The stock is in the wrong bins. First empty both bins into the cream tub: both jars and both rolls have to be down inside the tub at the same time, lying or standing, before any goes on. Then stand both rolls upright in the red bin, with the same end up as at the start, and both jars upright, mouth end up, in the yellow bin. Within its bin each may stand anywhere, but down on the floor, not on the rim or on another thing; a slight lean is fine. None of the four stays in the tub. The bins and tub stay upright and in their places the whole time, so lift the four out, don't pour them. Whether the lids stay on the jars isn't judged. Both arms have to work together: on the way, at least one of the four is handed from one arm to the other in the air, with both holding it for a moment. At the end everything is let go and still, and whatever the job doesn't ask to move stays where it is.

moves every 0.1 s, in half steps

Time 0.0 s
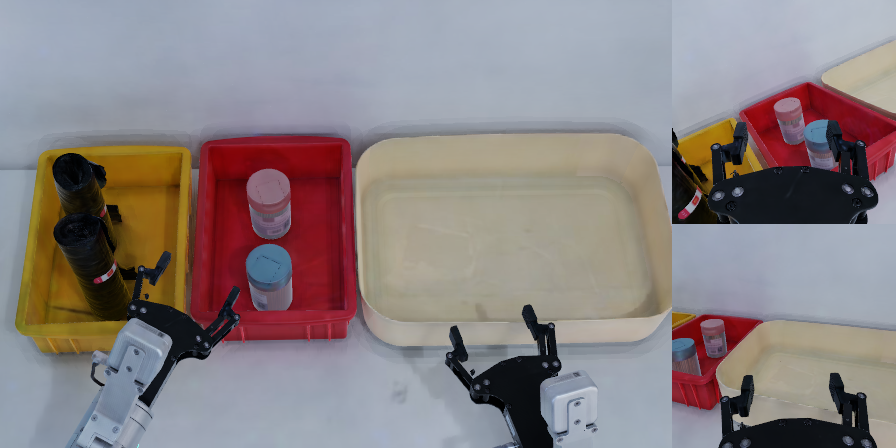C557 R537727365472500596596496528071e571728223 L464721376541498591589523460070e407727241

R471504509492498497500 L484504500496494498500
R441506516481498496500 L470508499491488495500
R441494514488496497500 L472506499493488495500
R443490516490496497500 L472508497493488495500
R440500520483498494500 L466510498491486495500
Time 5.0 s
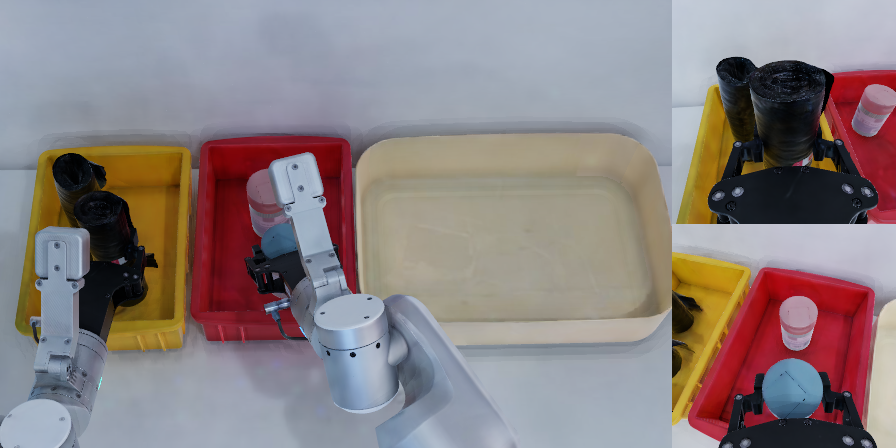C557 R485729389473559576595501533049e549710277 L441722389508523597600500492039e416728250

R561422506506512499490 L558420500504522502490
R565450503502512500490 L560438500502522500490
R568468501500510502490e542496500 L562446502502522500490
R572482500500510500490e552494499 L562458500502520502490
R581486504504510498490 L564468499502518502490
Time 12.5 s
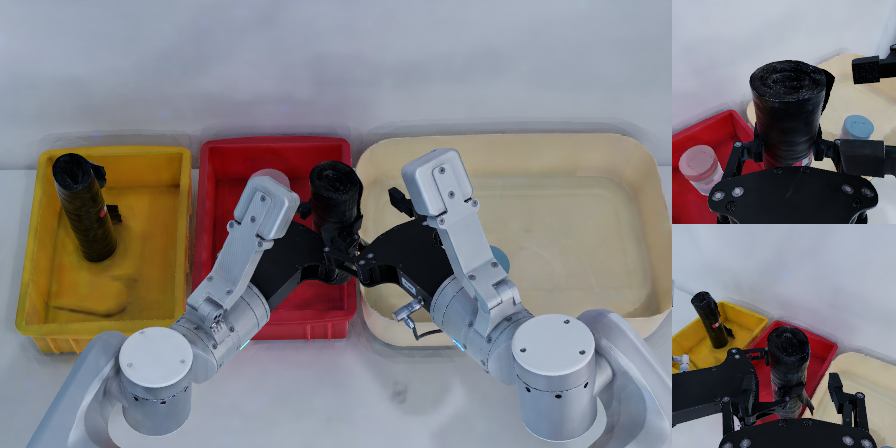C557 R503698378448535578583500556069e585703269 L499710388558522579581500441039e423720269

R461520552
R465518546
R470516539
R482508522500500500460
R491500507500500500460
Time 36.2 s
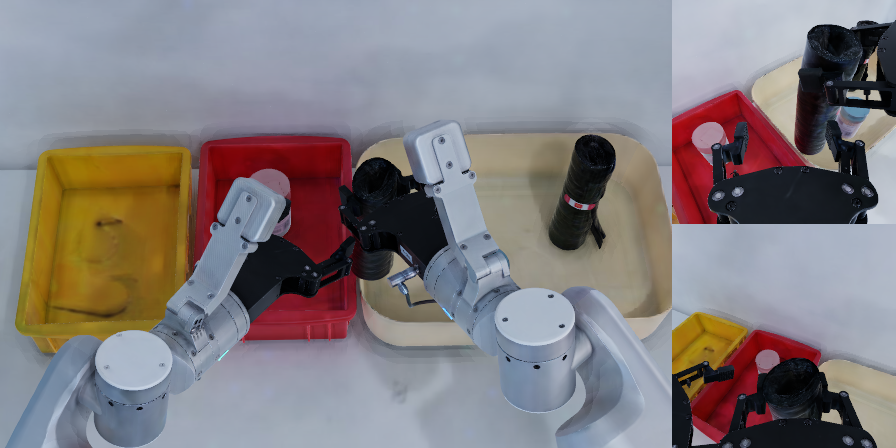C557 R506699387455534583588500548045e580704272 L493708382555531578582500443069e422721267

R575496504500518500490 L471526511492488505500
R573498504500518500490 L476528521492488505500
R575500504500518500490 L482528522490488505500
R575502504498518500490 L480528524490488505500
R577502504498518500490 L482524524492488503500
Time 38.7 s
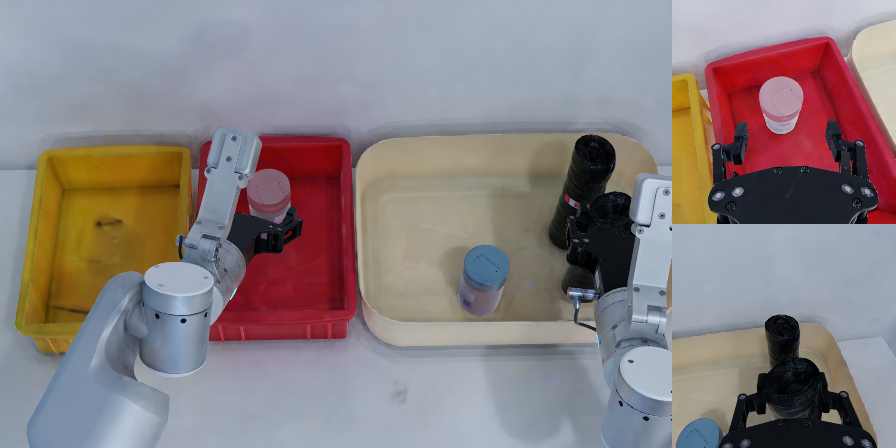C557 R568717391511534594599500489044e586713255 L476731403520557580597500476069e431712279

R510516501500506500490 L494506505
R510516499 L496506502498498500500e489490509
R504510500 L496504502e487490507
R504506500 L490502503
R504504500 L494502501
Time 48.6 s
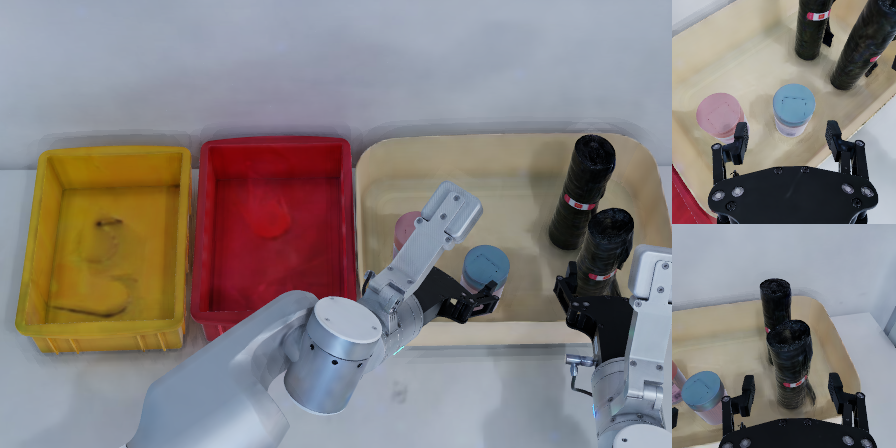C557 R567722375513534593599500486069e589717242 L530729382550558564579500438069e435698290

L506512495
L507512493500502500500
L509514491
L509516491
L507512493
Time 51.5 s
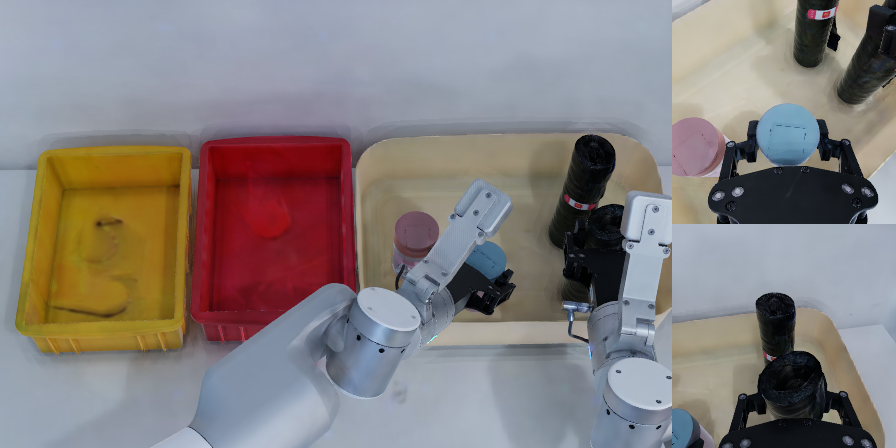C557 R568724391512535593599499487044e585714255 L538737390549559564579501439049e447692292

R459424514502492502490 L464442480500490498490
R450420517504490502490 L457444474500490498490
R450420517504490502490 L459448472500492498490e444508500
R449432515502492500490 L453450477500492498490e445504498
R449440515502492500490 L446454482502490500490
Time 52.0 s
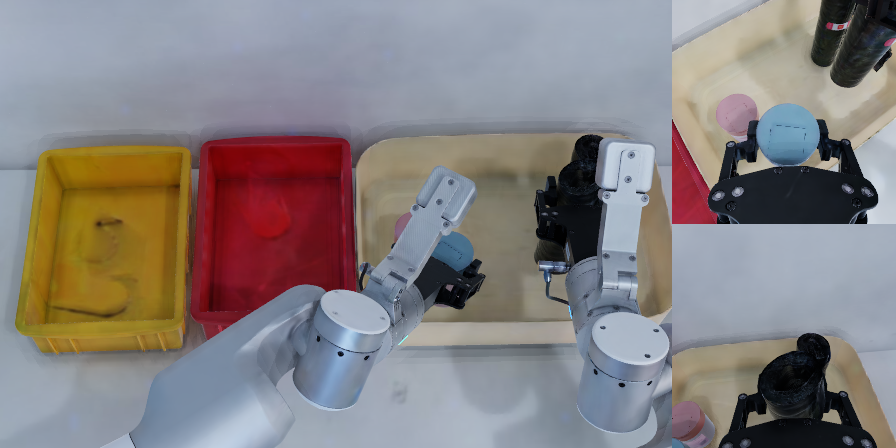C557 R557709394506535593600499494044e582711263 L526724384543558569585501447049e434695292

R445450516504492502490 L440460488502488500490
R446456518504492502490 L438472488500490498490
R442470518502492500490 L431480497500490498490
R440474518500492500490 L428486503500490500490
R437482517500492500490 L426494508498490500490
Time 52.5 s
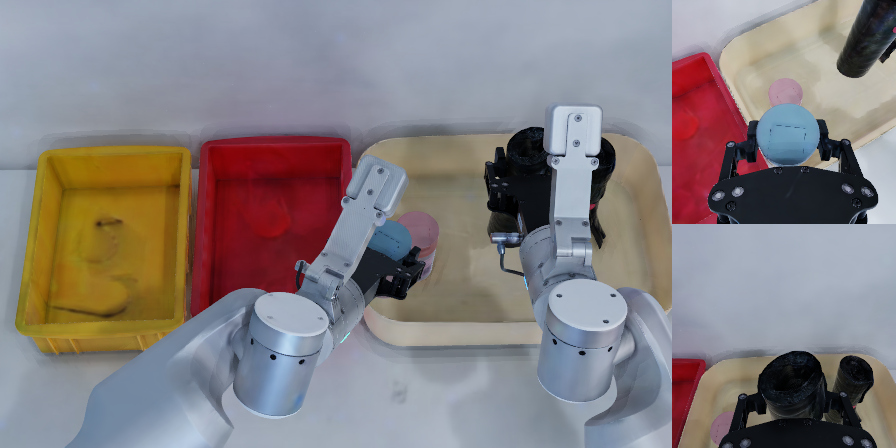C557 R543702398499535594600500501044e576709270 L510718383537558573589500455049e423697289

R438486519502492500490 L427498510500490500490
R438492519502492500490 L425502512500488500490
R436494519502492502490e460496522 L427502512500488500490
R436492519502492502490e458496522 L427500512500490498490
R433496517500492502490 L427500512500490498490
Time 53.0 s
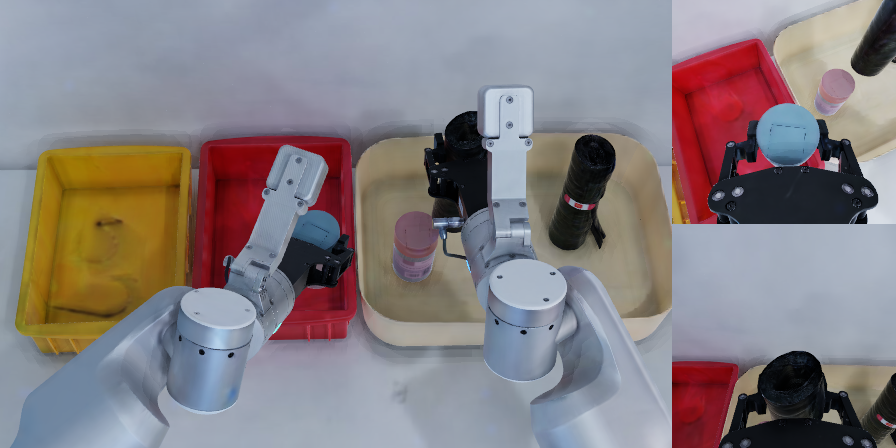C557 R528701402493534594600500508044e568708275 L491718386530558576593500463049e413698286

R436494519500494500490 L425500512500490500490
R436492519500494500490 L427500512500490500490
R436492519502492500490 L425500512500488500490
R436492519502492500490 L427502512500488500490
R435494517502492500490 L427500512500490500490
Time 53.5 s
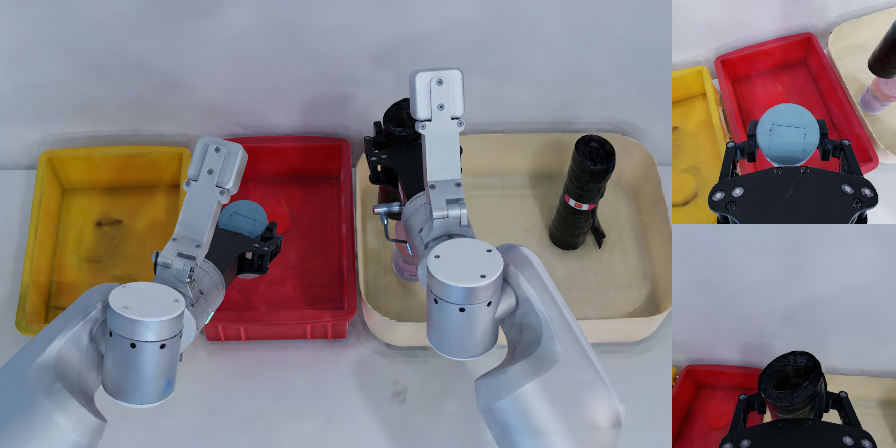C557 R513701406487535593599500514043e560705280 L473718389522558578596501472049e405698282

R435492517502492500490 L427500512500490498490
R435496517500492500490 L425500512500490498490e476506480
R436498519500494500490 L427502512500490500490e480508480
R437504517502492500490 L427506514498488500490
R437510517502490500490 L427510516498488500490
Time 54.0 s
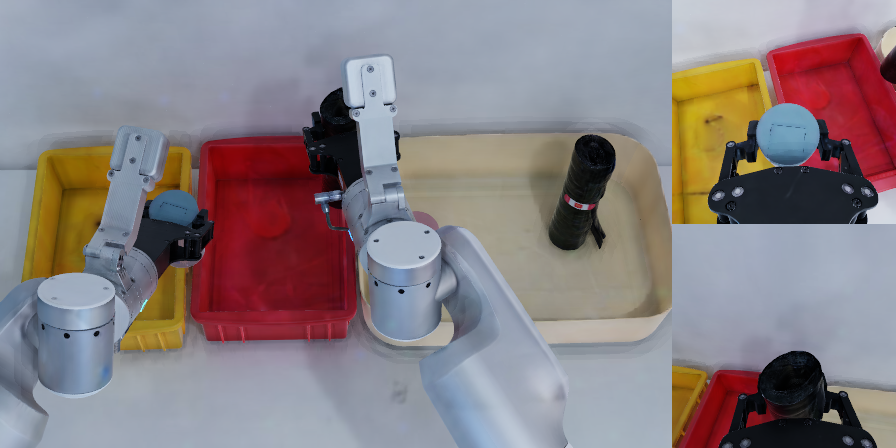C557 R498703410481535592598500520043e553700285 L455718393515558580598500481049e399698278

R445522516500492500490 L430520523500488500490
R447528516500492500490e484478516 L434528527500486500490
R453538511502492500490e489480513 L443540532498486500490
R465540512502492498490 L453544533500488500490
R479528506 L476532521500494500490
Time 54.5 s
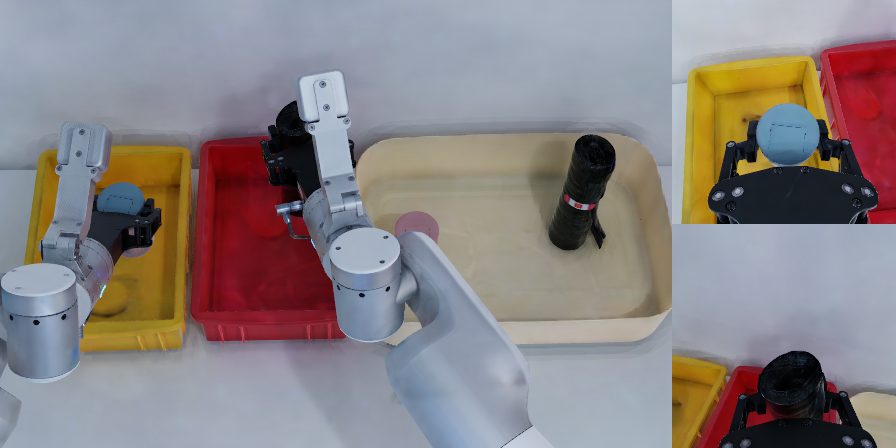C557 R487712413475535590596500527043e549697287 L440726400506558581600500492049e398698277

R485524506500496500490 L488528519498494500490
R485524506 L490530523
R486530503500496498490 L490530521500494500490
R488522501 L492522517
R492516501502496500490 L497520512
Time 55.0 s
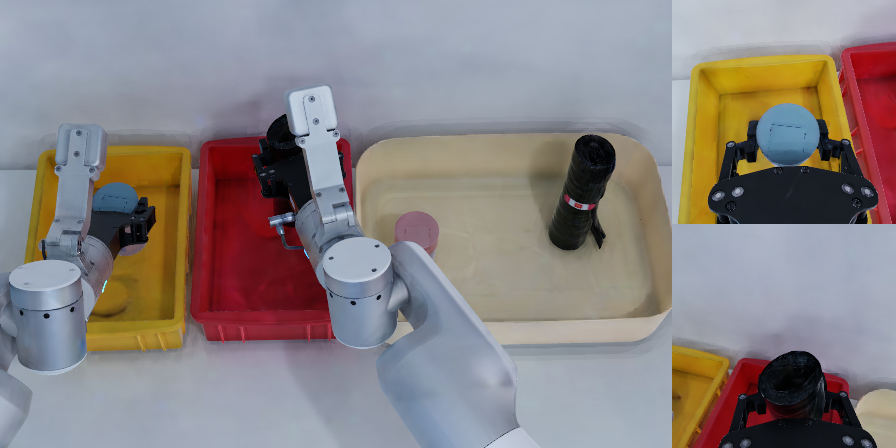C557 R485718414472535590595500530043e547697287 L438732404503558581600500496049e401699279

R492512503e505490506 L497516512500498500490
R494514503e507488507 L497514510
R500508504 L501512510500498498490
R500504504 L499512510
R498508502500498500490 L501510510500498500490
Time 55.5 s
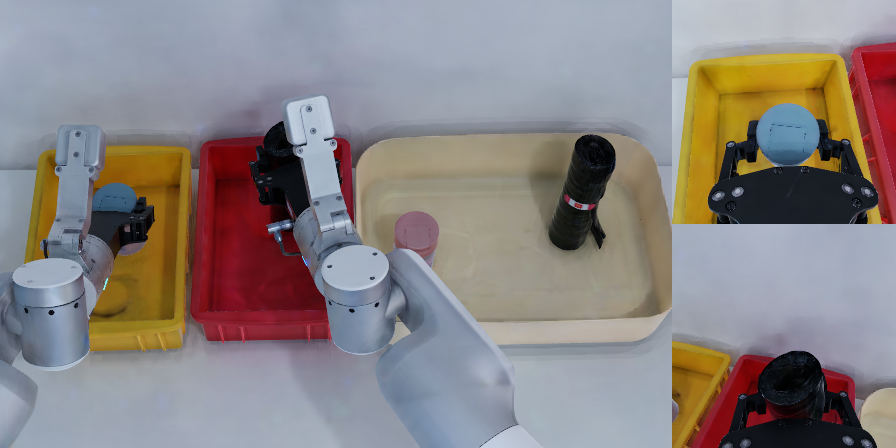C557 R484721414471534590595500531043e547696288 L436736406502558581600500498049e403699280

R494508503 L501508508
R494502503 L502504504
R496496500
R496494500
R496494500
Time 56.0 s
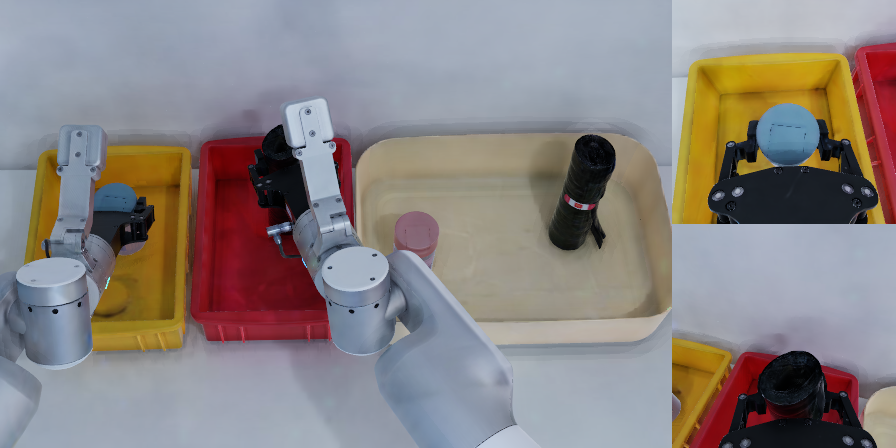C557 R483722414470535589595500531043e547696288 L436737407501558581600500499049e404699280

R498496500
R498496502
R498496500
R498496500
R498494500
R498496502
R498496502
hold
R496494500
R496494500
R498496500
R498496500
R498496500
R498496500
R498496500
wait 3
R500512500 L500512500
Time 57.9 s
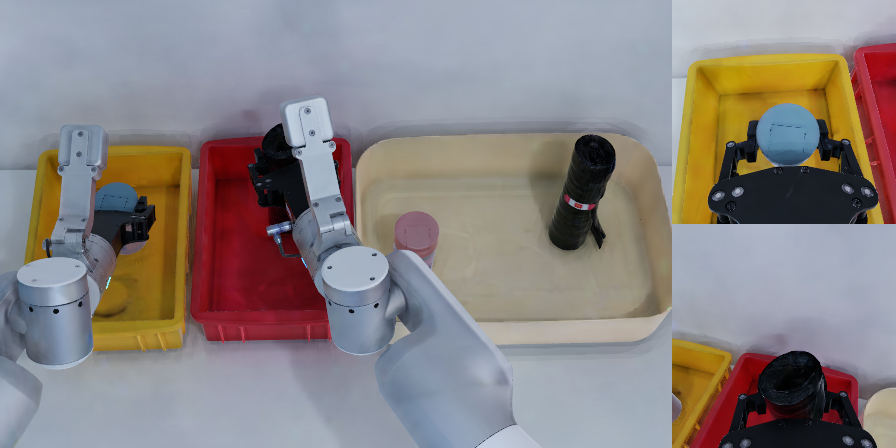C557 R483722414470534589595500531043e547696288 L436737407501558581600500499049e404699280

R500528500 L500524500
R500542500 L500536498
R500546498 L500540498
R500528498498500500527 L500526498498498500522
R502514498498500500527 L500512496498498500522
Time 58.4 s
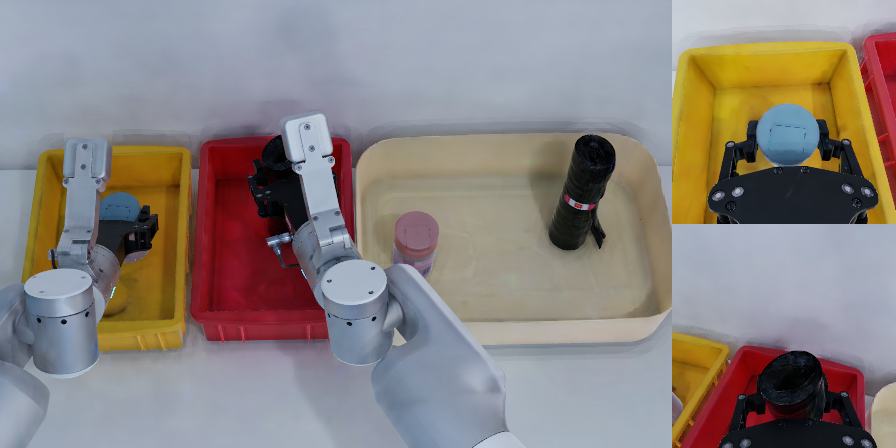C557 R483728414470533589595500532054e545696287 L436742408500558581600500499057e405700280

R502510498498500498524 L502504498500500500520
R502510498498500498507 L502504498500500500506
R502508500 L500504498
R502508500 L500504496
R502506500 L500504498
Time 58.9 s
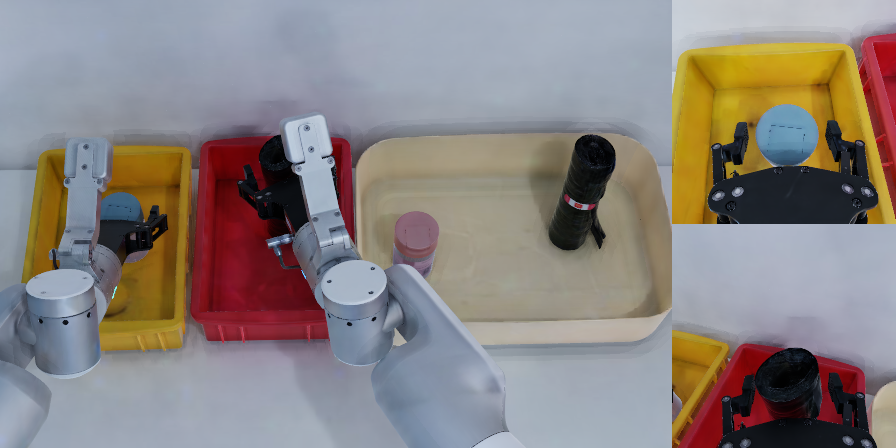C557 R483728414470534589595500532069e545696287 L436742408500558582600500499069e405700280

R510498481 L500492480
R516492462 L500480462
R535490452500504502500 L513472450500504500500
R547492451498506502500 L523470449498506500500
R563498465498508500500e568518477 L542474455498510500500
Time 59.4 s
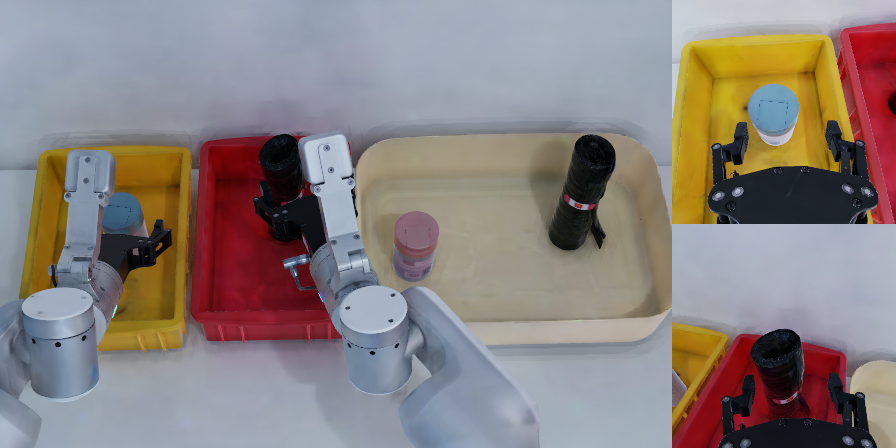C557 R489724406472534590596500530069e556703282 L440736399503558581600500497069e400702276

R570502479498510500500e558510482 L553476464500514500500
R577502488500510498500 L561482471500514500500
R575504490498510500500 L562486475500514500500
R578506492498512500500 L568490479498514500500
R577506490498512500500 L572492480498516500500
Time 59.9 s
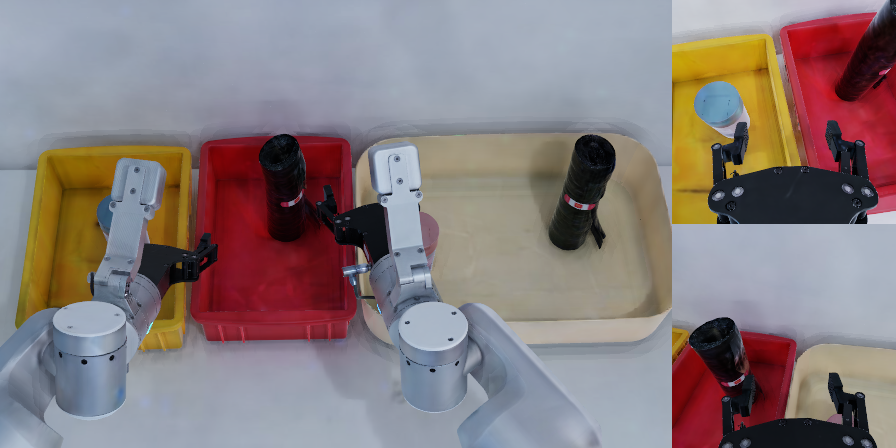C557 R507723403480533592598500521069e568705278 L455731393512558581599500485069e401702276

R575506490498512500500 L575494486500516500500
R577504490498512500500 L573498490500516500500e529510511
R575504490498512500500 L574502494498514500500e534508515
R575504490498512500500 L572506497498512498500
R575506490498512498500 L572506497498514500500
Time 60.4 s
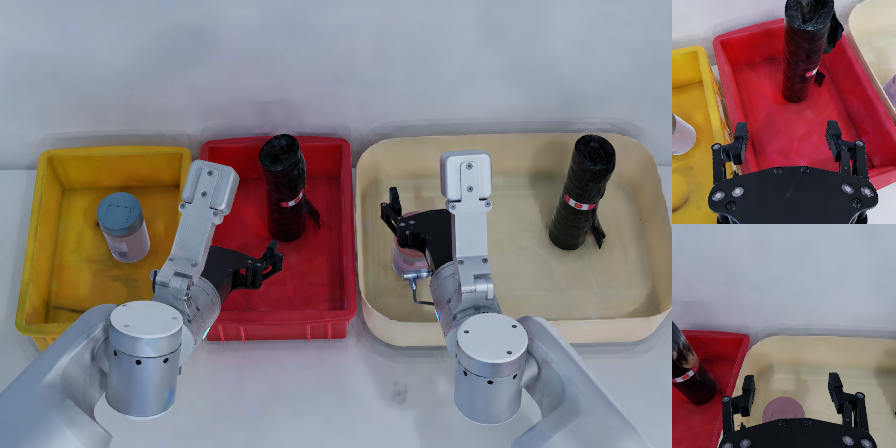C557 R523723401488533593599500512069e576706273 L472730392522558579596500474069e407703279

R577504490498512498500 L572504499500514500500
R577504490498512500500e523510473 L572504499500514500500
R578504492500512500500e521512474 L572506497500514500500
R575506490498512500500 L570504499500514502500
R575506490498512500500 L570504499500514502500
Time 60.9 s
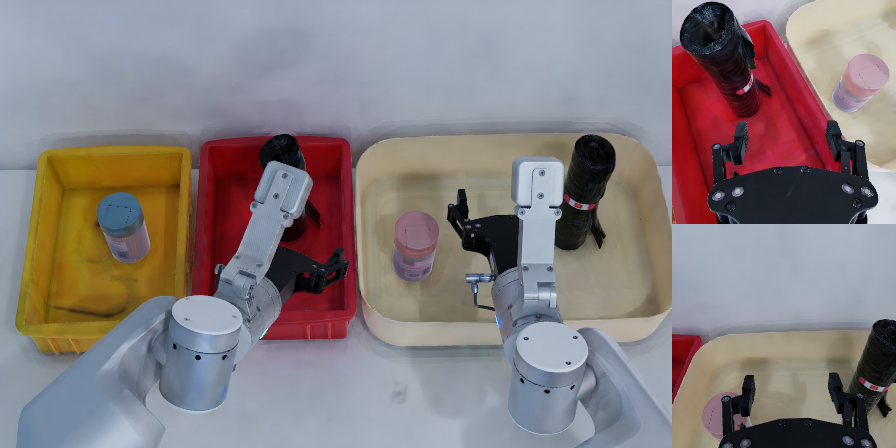C557 R542722399498534594600500502069e583707267 L492731391532558575592500461069e416702284

R575502490498512500500 L572504499498514500500
R573504490498512500500 L570504499498514500500
R548504493500508500500 L542502500500508500500
R540506494500506500500 L534502498500506500500
R540506494498506500500 L536506498500508502500
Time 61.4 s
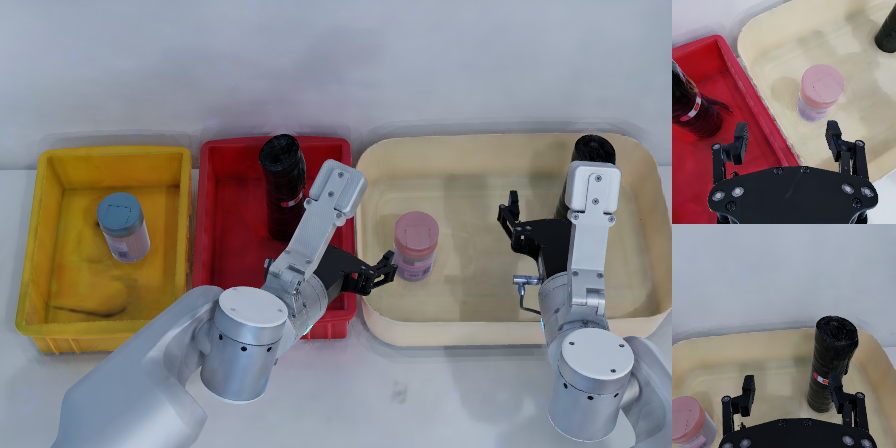C557 R554722398505533594600500495069e587706264 L503732391538558572588500453069e422700287

R546504493498508500500 L540504498500508502500
R534504494 L528502499500506500500
R526506495 L522502500
R524504496498504500500 L518504500500504500500
R522504496 L518504498
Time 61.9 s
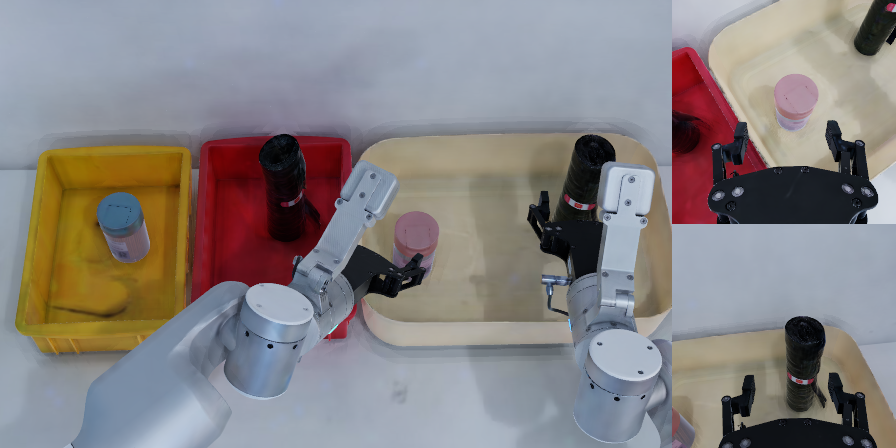C557 R562721397509533594600500491069e590706262 L512732391542558570586500448069e427698289

R518504496 L514502501
R518506496498504500500 L514502499498502502500
R518506496 L514502499498504502500
R514506497 L512504499
R510506497 L506504499
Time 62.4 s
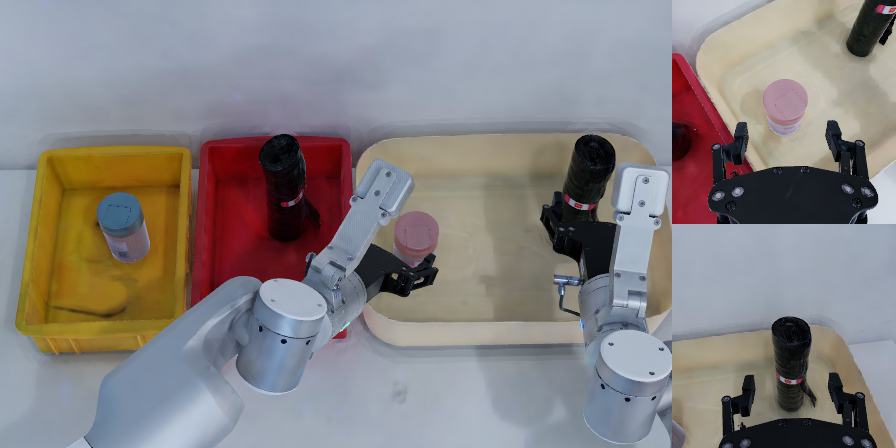C557 R566721396510534594599500489069e591705261 L515732391543558569585500447069e429697290

R506506497 L502504498
R502506498
R502506498
hold
hold
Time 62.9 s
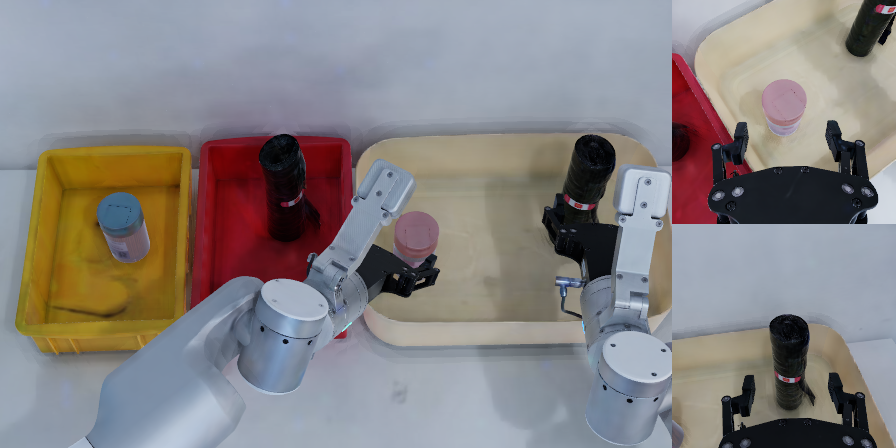C557 R566722396510534593599500489069e591705261 L515732391543558569585500447069e429697290

hold
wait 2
R501504512 L495480492
R502506522 L490460485
R504508536 L498468500
R503508544 L506488517
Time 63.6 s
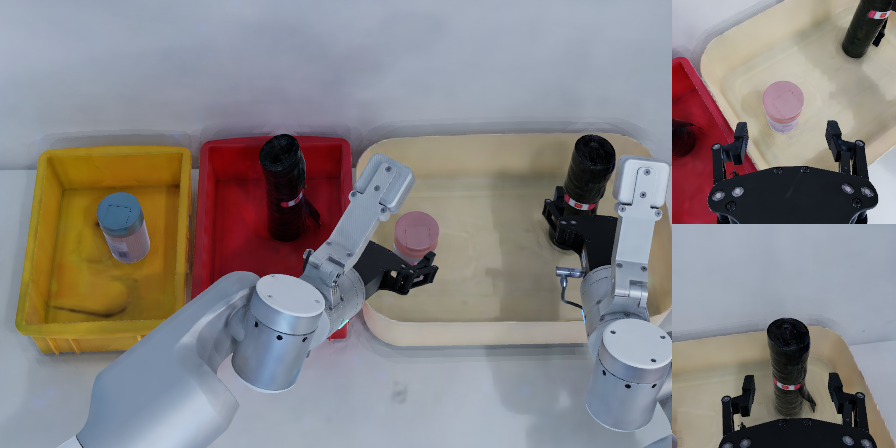C557 R567724401510535593599500489069e588705264 L514728390543559568584500446069e428697290

R505510548 L515522529
R505508548 L522544534
R505508546 L522558534
R503510546 L520558534
R502508538 L522546534
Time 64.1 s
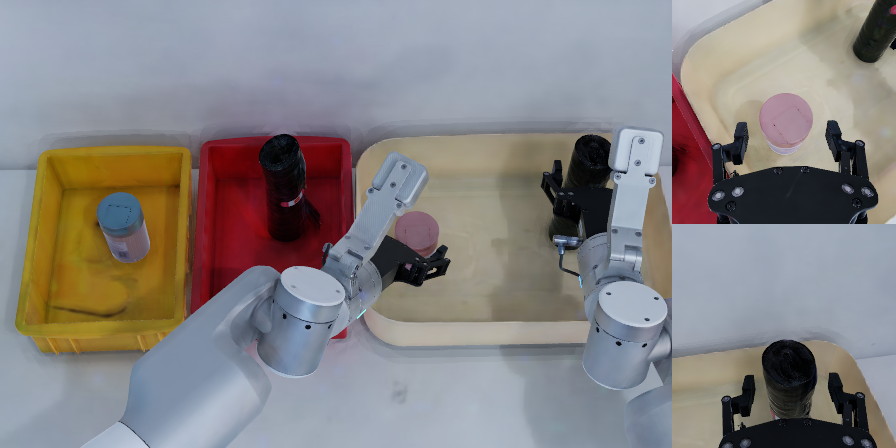C557 R568727411510534593599500489069e583702272 L519738397544558568584500446069e437695292

R501506530 L519538532
R500502518502502500460 L512516521502500500460
R499498508502500500460 L503504508502500500460
R498498502500500498460 L500498502500500500460
R500498500500500498460 L500500500500500500460
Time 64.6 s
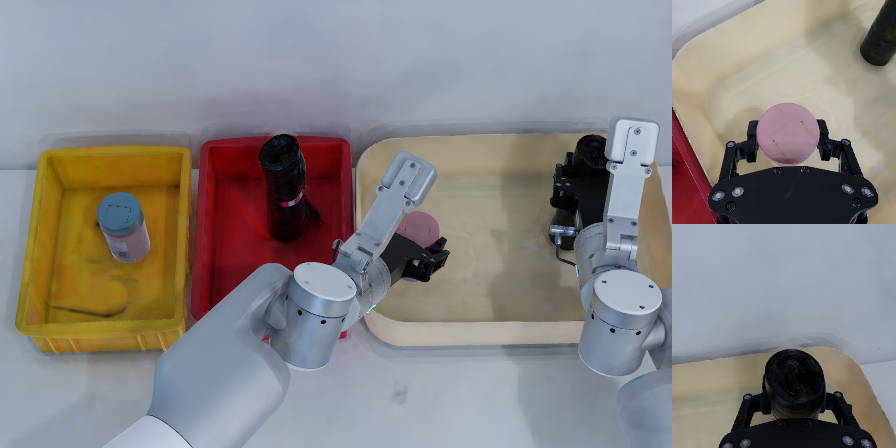C557 R568728414511534593599500489035e580701275 L521742401544558569584500446049e445692292

R500498502500500500465 L500500502500500500460
R500498502500500500466 L502500500500500500460
R500498502500500500466 L502500500
hold
R483460496502496500490 L494456499500496500490
R465422492502494500490 L486414499500492500490
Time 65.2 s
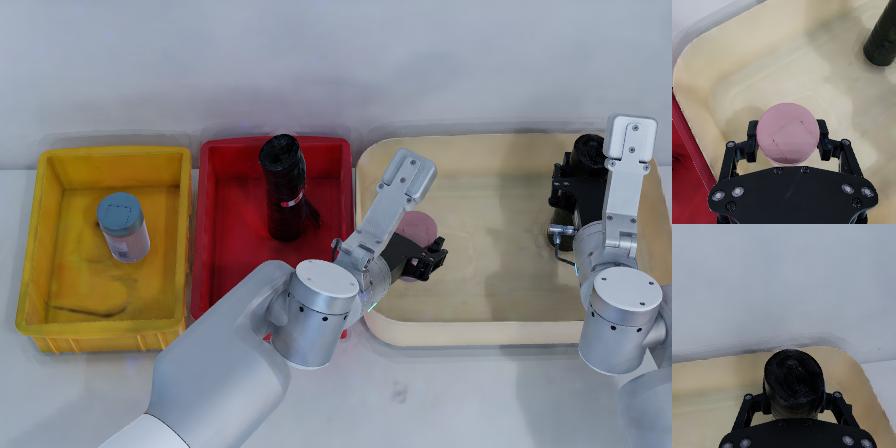C557 R566724414509535593599500490034e581701275 L520739401541560569586501448049e443692293

R451402489504490500490 L478388500502490498490
R445406490504488500490 L470392499502486498490
R446422487502490500490 L457422496502486498490
R446432487502492500490 L449444495504490496490
R442446488502490500490 L437474492502490498490e443508496
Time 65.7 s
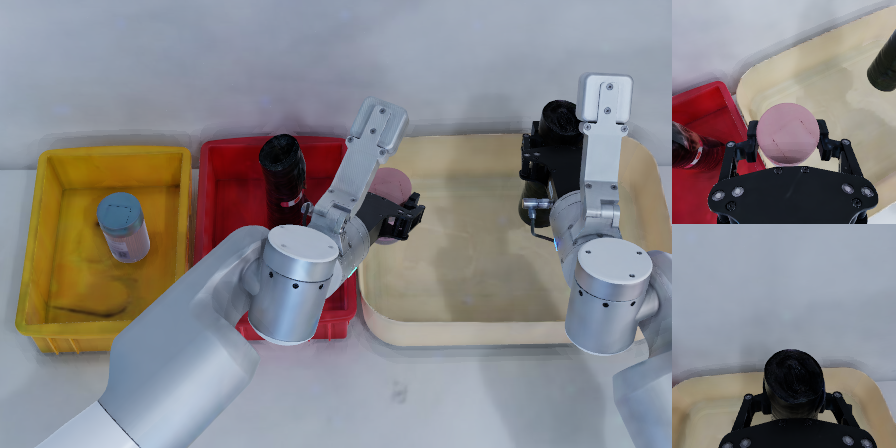C557 R554707410502535594600500498034e582698275 L510719400534558574591500458049e434691293

R436454487502490500490 L431490491500490498490e443510492
R432464485502490500490e478512504 L429496491500490500490
R428470483504490502490e476514504 L429500491500490500490
R426486482502490502490 L429502491500490500490
R425496480500490500490 L429500491500490500490
